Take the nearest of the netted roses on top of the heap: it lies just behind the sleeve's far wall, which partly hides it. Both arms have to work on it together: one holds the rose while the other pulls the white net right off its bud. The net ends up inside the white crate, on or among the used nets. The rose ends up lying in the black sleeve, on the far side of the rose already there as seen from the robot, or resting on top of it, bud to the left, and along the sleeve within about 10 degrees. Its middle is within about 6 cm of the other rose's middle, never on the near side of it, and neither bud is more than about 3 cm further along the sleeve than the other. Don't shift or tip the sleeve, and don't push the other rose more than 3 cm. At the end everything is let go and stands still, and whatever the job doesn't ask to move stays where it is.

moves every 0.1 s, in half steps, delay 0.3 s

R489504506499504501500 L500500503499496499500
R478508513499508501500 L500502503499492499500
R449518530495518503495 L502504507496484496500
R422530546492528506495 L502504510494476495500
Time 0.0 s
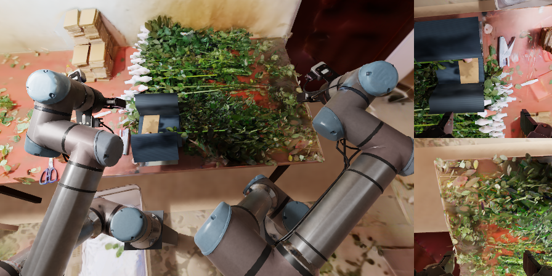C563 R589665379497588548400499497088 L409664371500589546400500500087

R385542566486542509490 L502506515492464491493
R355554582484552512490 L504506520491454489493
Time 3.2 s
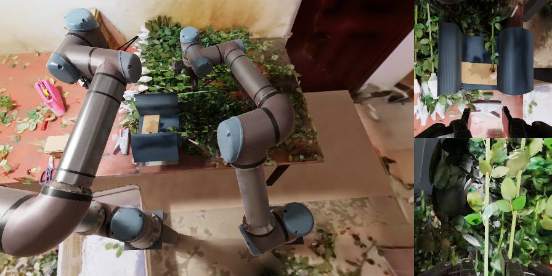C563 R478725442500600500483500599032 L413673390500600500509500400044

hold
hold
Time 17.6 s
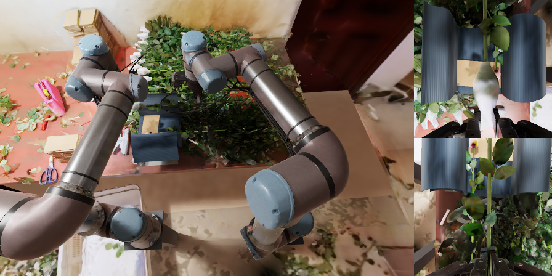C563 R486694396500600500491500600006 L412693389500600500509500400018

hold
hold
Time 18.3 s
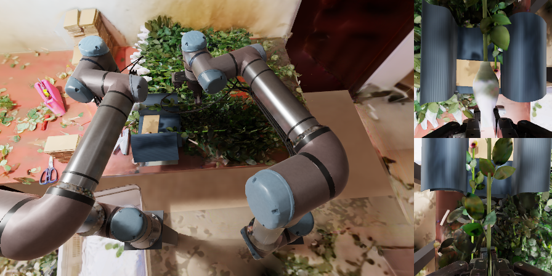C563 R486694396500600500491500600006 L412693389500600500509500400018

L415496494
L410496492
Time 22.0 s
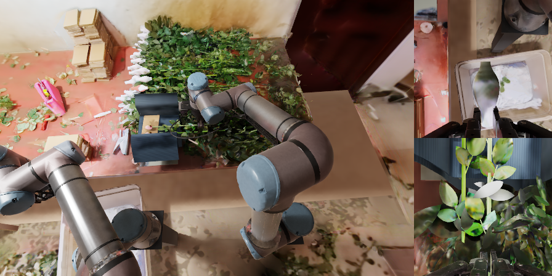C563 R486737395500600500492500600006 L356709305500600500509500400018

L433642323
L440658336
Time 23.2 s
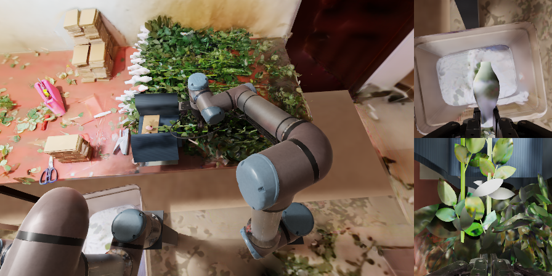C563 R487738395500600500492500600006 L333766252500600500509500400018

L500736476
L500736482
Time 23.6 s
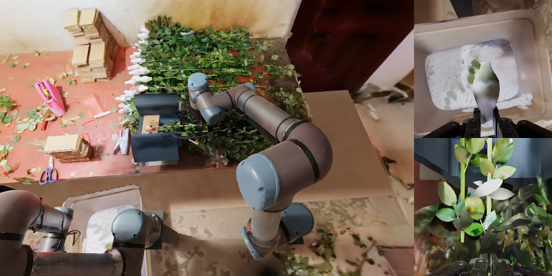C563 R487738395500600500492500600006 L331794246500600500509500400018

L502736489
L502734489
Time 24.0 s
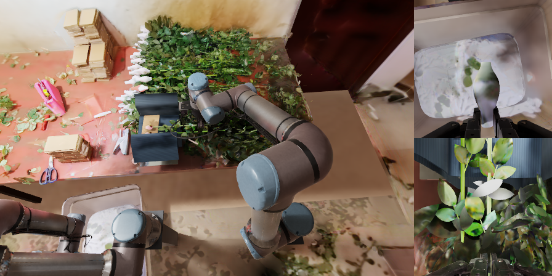C563 R487738395500600500492500600006 L331822245500600500509500400018

L502694491
L504652493
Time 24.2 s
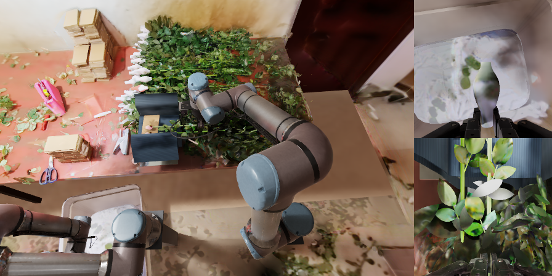C563 R486738395500600500492500600006 L330836244500600500509500400018

L502616494
L501576496
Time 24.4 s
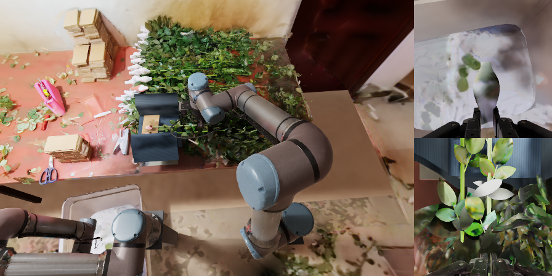C563 R486738395500600500492500600006 L330850243500600500509500400018

L503544497
L501524499
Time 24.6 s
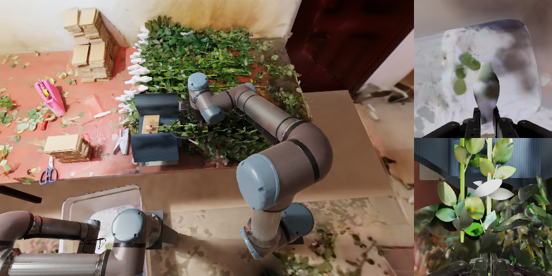C563 R486738395500600500492500600006 L330860243500600500509500400018

L501512499
L501504499
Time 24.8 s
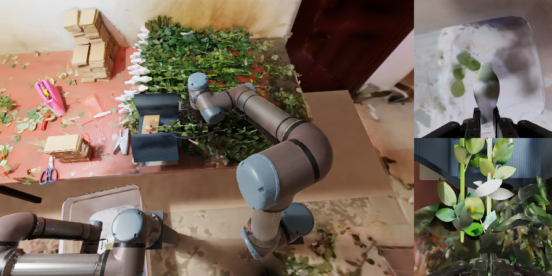C563 R486738395500600500492500600006 L330865243500600500509500400018

hold
hold
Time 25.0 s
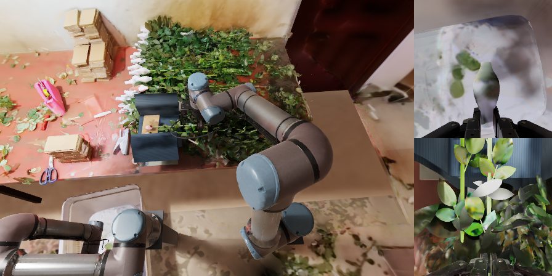C563 R486738395500600500492500600006 L331867243500600500509500400018

hold
hold
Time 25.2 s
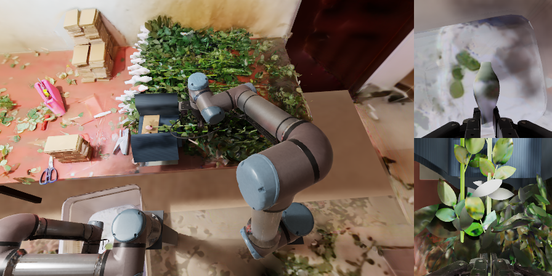C563 R486738395500600500492500600006 L331867242500600500509500400018

R500500500500500500516 L500512500
R500498500500500500516 L500522500
R500496500500500500516 L499556501
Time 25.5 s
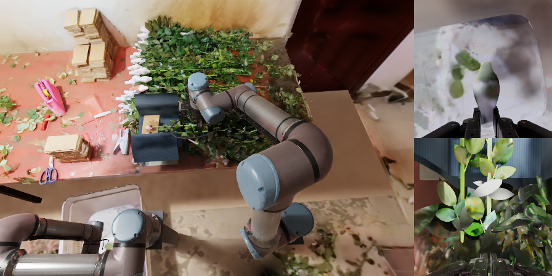C563 R486738395500600500492500600006 L331867242500600500509500400018

R500496500500500500516 L497586500
R500484500500500500506 L497628500
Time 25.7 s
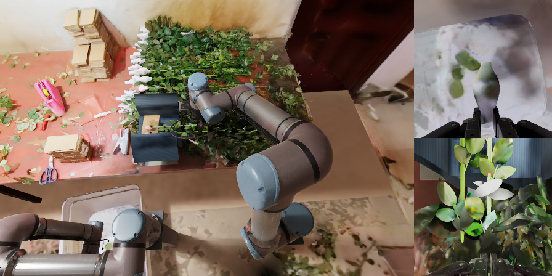C563 R486738395500600500492500600006 L331868242500600500509500400018

R500472500 L497662500
R499438501500500500506 L497670500
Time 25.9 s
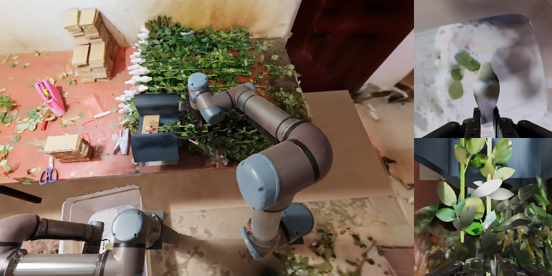C563 R487738395500600500492500600018 L331870242500600500509500400018

R499408501500500500506 L497668500
R499364501500500500524 L499640501
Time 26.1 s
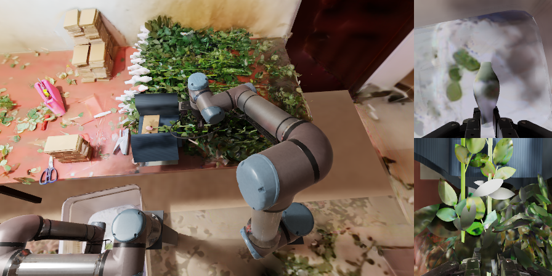C563 R487737395500600500492500600022 L330877242500600500509500400018

R499330501500500500524 L500614500
R499304501501500501537 L501584501
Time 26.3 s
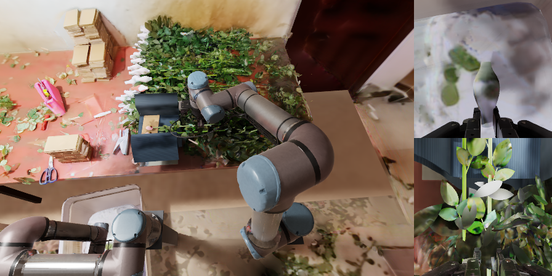C563 R487735395500600500492500600021 L330887242500600500509500400018

R500288500501500501536 L500564500
R500300500501500501536 L500542500
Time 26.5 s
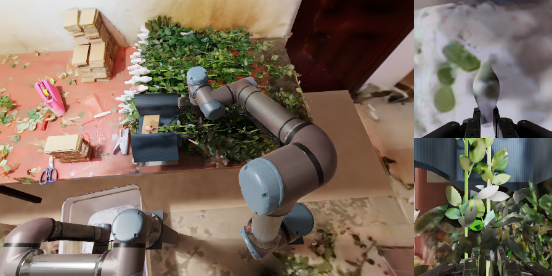C563 R487728395500600500492500600027 L330896242500600500509500400018

R500314500500500500530 L500526500
R501352499500500500522 L500516500500500500519
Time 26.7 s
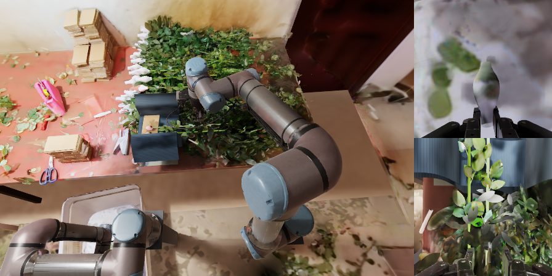C563 R486717395500600500492500600042 L330902242500600500509500400018

R501386499500500500516 L500510500500500500519
R501426499500500500506 L500506500500500500519
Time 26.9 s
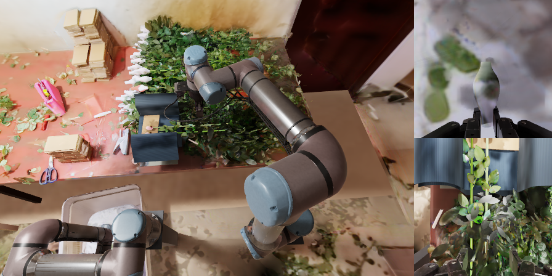C563 R486705395500600500492500600061 L330905242500600500509500400018

R500454500 L500502500500500500519
R500474500 L500498500500500500518
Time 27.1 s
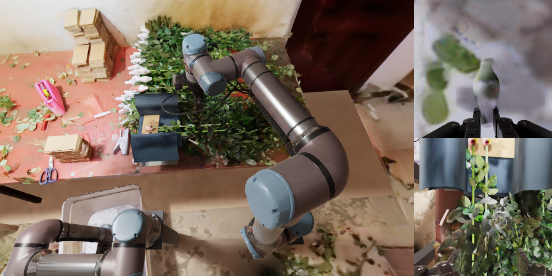C563 R486695395500600500492500600075 L330906242500600500509500400018

R500486500
R500492500
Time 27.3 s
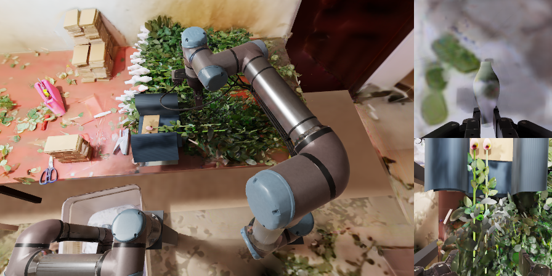C563 R486690395500600499492501600079 L330907242500600500509500400025

R500494500
R500494500
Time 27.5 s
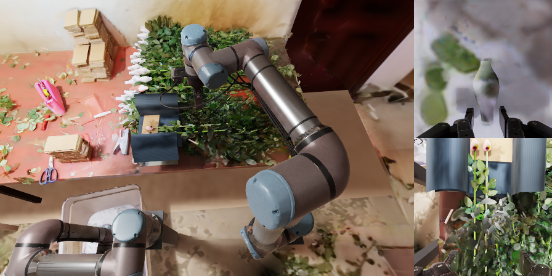C563 R486689395500600499492501600080 L330907242500600500509500400037

R500496500
hold
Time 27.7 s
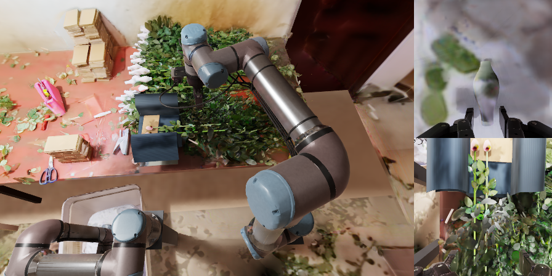C563 R486688395500600499492501600080 L330907242500600500509500400037

hold
hold
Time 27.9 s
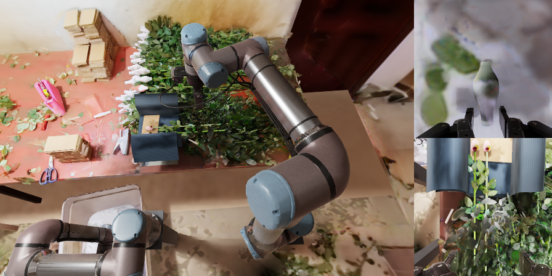C563 R486688395500600500492500600080 L330906242500600500509500400037

hold
hold
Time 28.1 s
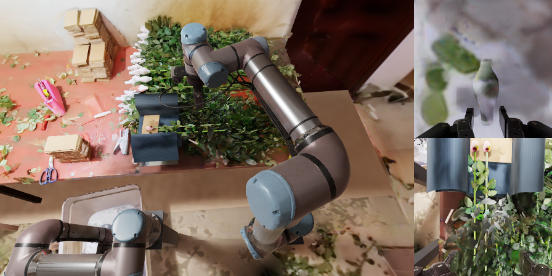C563 R486687395500600500492500600080 L330906242500600500509500400037

L500490500
L500476500
L500440500
L501406501
L501358501500500500513
L501322501500500500513
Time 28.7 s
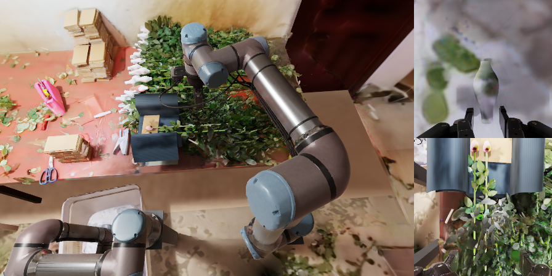C563 R486687395500600500492500600080 L330905242500600500509500400037

L501294501500500500524
L501278501500500500523
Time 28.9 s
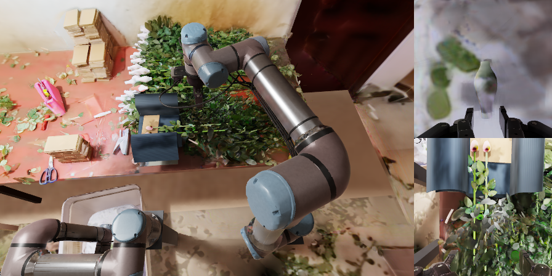C563 R486687395500600500492500600080 L330900242500600500509500400037

L503270500500500500527
L504268501500500500520
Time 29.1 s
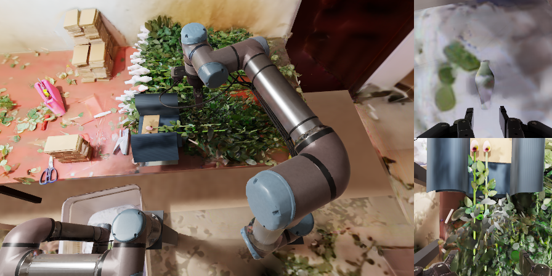C563 R486687395500600500492500600080 L330890242500600500509500400040

L506286500500500500522
L506304500500500500516
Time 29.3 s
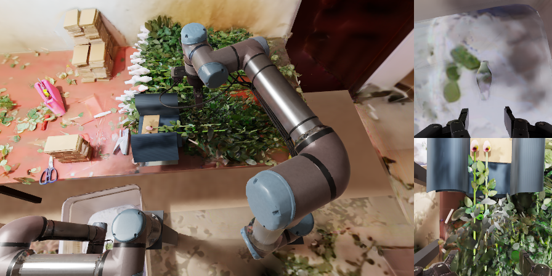C563 R486688395500600500492500600080 L330877242500600500509500400052

L506346500500500497514
L506384500500500497509
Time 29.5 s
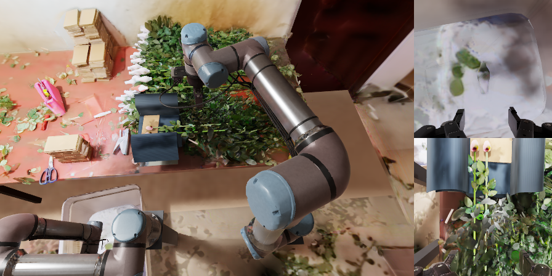C563 R486688395500600500492500600080 L329863242500600500509500400062

L504426501500500497506
L504456501
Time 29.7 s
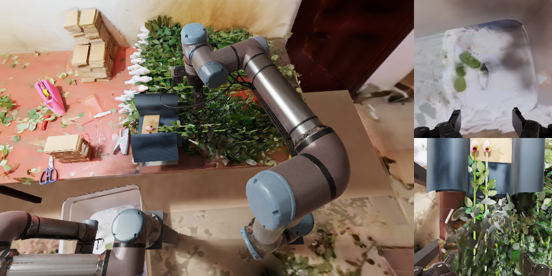C563 R486688395500600500492500600080 L329851242499600500509500400071

L503478500
L501490501
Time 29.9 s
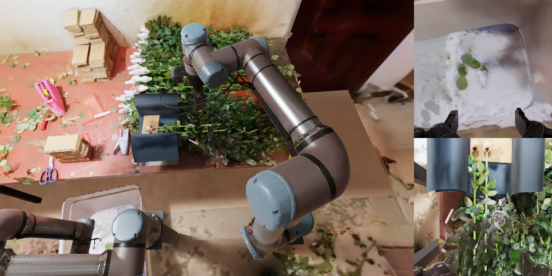C563 R486688395500600500492500600080 L330843242500600500509500400076

L501496501
hold
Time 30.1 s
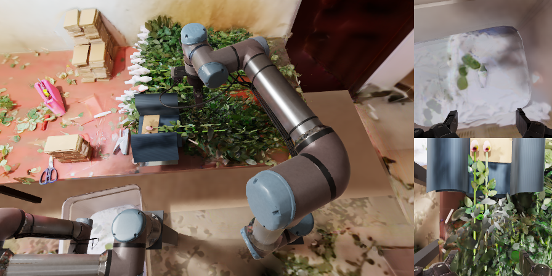C563 R486688395500600500492500600080 L330840242500600500509500400078

hold
hold
